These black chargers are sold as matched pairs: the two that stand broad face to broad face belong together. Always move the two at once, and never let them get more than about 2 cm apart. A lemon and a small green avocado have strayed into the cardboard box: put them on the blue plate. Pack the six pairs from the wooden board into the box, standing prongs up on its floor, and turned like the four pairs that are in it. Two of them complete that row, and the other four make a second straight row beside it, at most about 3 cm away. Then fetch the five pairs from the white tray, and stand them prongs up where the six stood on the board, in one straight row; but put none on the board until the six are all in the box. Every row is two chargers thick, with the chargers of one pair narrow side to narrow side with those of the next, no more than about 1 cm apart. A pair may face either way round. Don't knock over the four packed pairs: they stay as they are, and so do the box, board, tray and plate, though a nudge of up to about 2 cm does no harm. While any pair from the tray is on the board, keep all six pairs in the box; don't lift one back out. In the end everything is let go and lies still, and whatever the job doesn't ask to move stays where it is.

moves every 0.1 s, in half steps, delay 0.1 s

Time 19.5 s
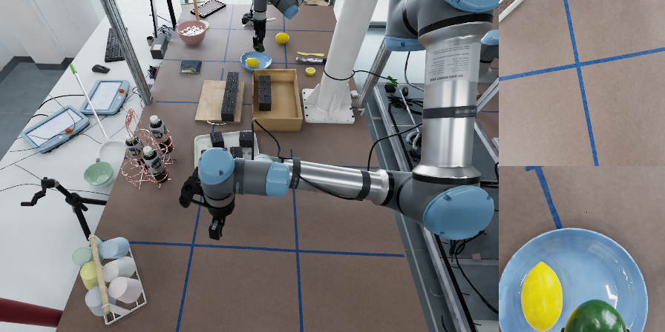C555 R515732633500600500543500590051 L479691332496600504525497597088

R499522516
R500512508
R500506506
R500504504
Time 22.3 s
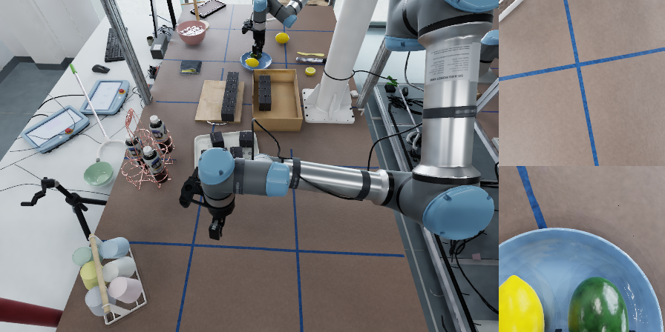C555 R515742634500600501543499590062 L479691332496600504525497597088

R465358440500534500500
R438374395500556500500
R414408352500578500500
R399438325500594500500
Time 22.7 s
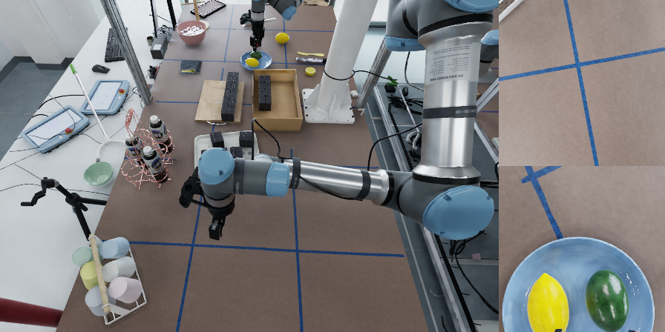C555 R510727625500600500556499583062 L479691332496600504525497597088

R390462309500602500518
R384480302500606500518
R381492298500608500518
R381500294500608500518
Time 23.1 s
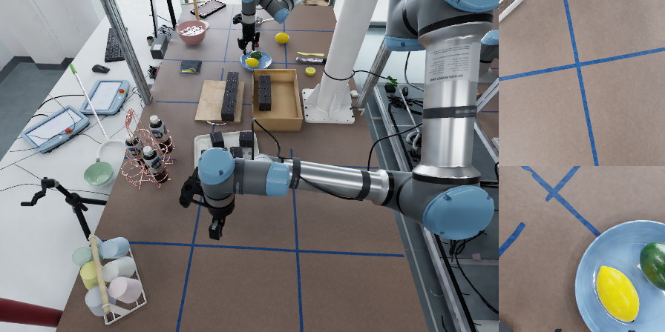C555 R496722603500600500585500552068 L479691332496600504525497597088

R388508302500604500512
R392514309500600500500
R414514344500580500500
R431512375500564500500
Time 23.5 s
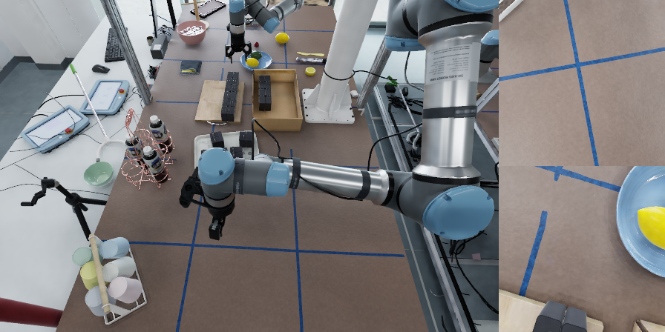C555 R482724579500600500599500511080 L479691332496600504525497597088

R456508418500542500500
R475506449500524500500
R487504473500512500500
R495502486
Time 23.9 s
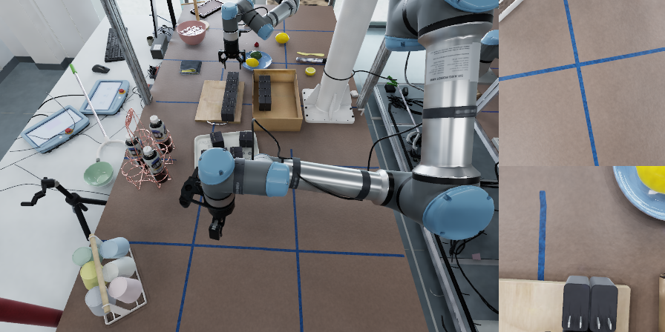C555 R477725570501600500600499494080 L479691332496600504525497597088

R498502492
R500500496
hold
hold
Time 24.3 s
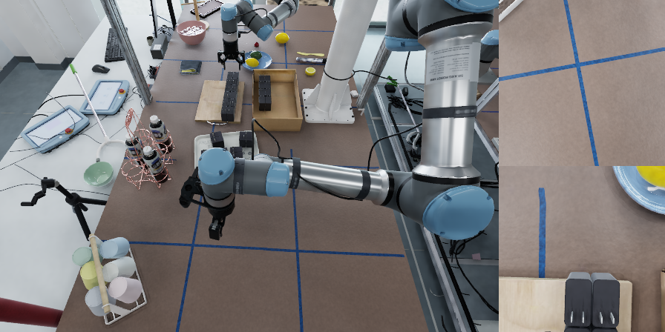C555 R477725569501600500600499494080 L479691332496600504525497597088

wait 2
R501532512
R499564526
R500590532
R500604536
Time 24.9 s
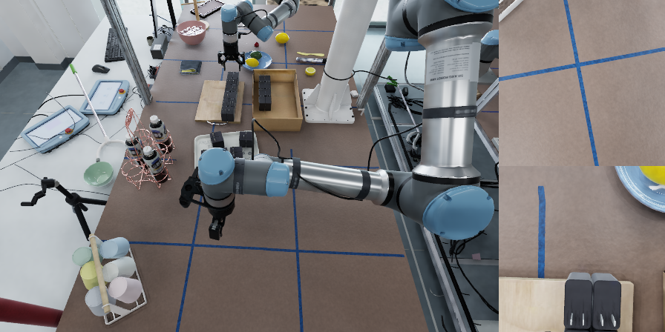C555 R477731571500600500600500494080 L479691332496600504525497597088

R501590528
R501576520
R501550512
R500532508
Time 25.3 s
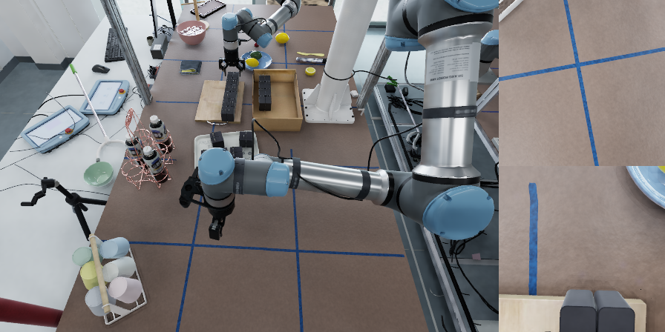C555 R477739573500600500600500494080 L479691332496600504525497597088

R500518506
R500510504
R500506504
R500504504
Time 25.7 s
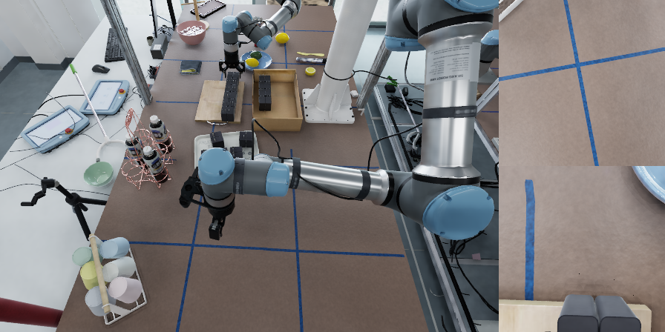C555 R477741573500600500600500494080 L479691332496600504525497597088

R500502504
hold
hold
hold
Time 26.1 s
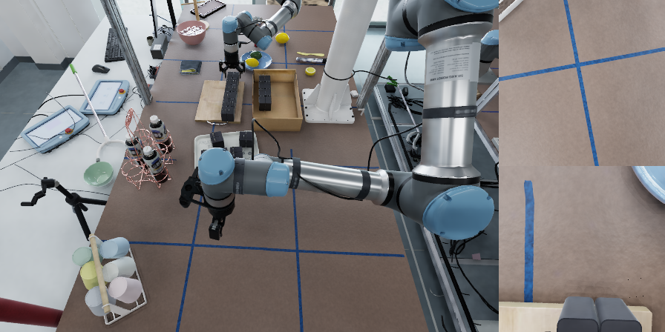C555 R477742574501600500600500494080 L479691332496600504525497597088

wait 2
R500496498500500500460
R500494498500500500460
R500492498500500500460
R500490498
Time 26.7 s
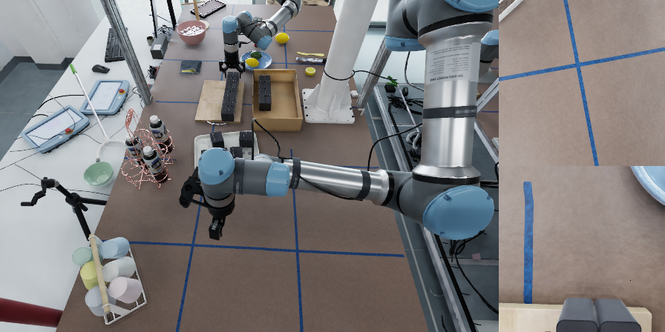C555 R477741574501600500600499494074 L479691332496600504525497597088

R500470498500500502460
R498452498498500502460
R498404498498500502460
R498364500500500500460
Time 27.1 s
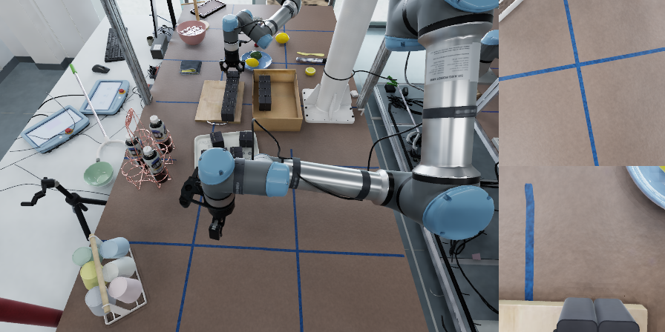C555 R477738574500600500600500494065 L479691332496600504525497597088

R520336499
R540318496
R586340492
R626370489498498500490
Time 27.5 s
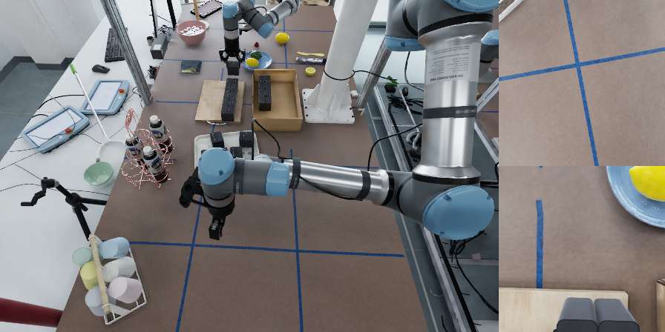C555 R480718574501600501600499494065 L479691332496600504525497597088

R661416486
R687458484500496500490
R699492484
R705514483
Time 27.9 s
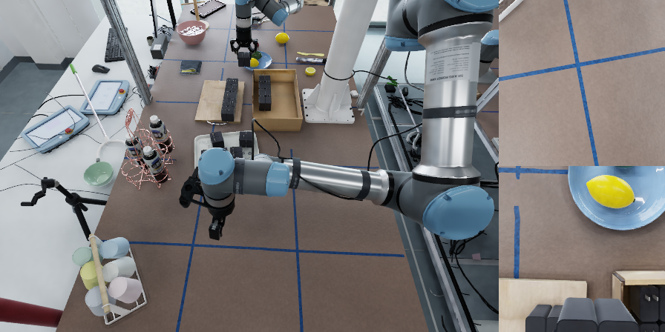C555 R500709572501600500600499495065 L479691332496600504525497597088

R705536483500496500490
R703550483
R691562484498496500490
R681568485
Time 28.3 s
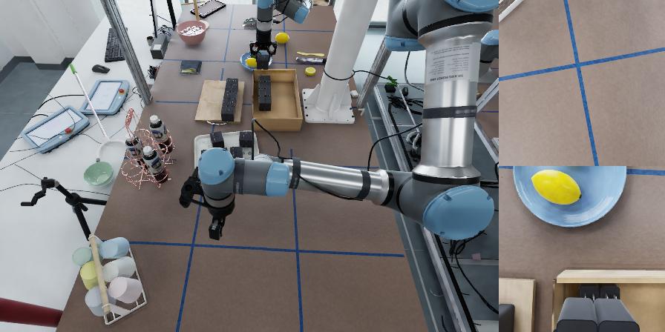C555 R524714570501600501600499496065 L479691332496600504525497597088

R645560486
R614552490
R574534492
R544520494
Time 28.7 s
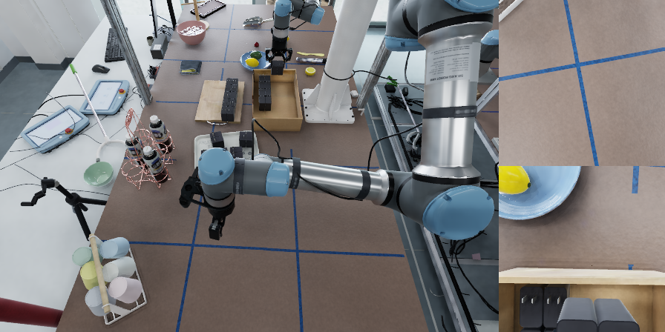C555 R541721569501600500600499497065 L479691332496600504525497597088

R524510497
R512504497
R506502498
hold
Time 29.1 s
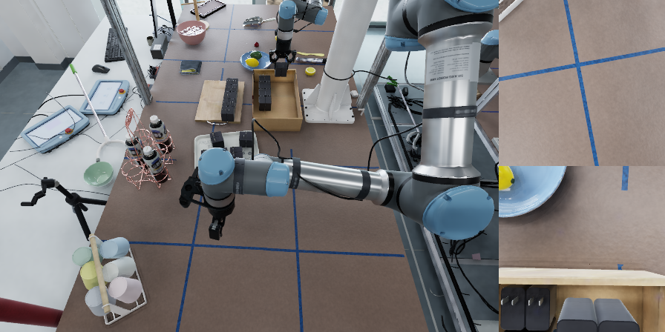C555 R544722568501600500600499497065 L479691332496600504525497597088

hold
hold
hold
R498532500500498502490
R498566500
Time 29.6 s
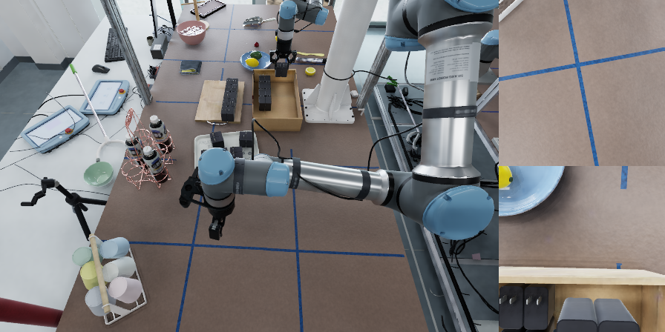C555 R544723568500600499600500497065 L479691332496600504525497597088

R498602502
R500626502
R500618504
R500604504
